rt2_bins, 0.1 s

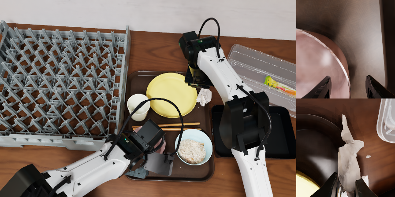R 492 -125 42, 10 -30 -95, -24 -93 26, 17. L 205 73 48, 17 -16 -97, -97 14 -19, 36. Camera 15 54 846, 46 2 -89, 7 -100 1

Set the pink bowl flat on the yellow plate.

0 128 128 129 127 128 128 217 128 128 128 128 128 128 155
